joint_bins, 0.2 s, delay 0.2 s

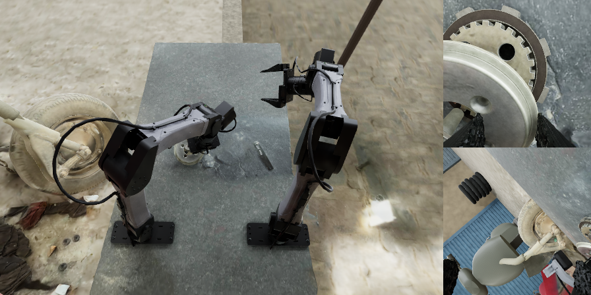R joints -14 111 97 -56 -64 59, 444 -175 216, 37 83 -41, -69 -5 -72, 88. L joints -40 105 75 -59 -19 -60, 291 48 63, 22 24 -95, 36 -92 -15, 38. Camera -129 -41 842, 47 1 -88, 1 -100 0

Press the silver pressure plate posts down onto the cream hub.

128 128 128 128 128 128 239 127 124 126 122 123 127 65
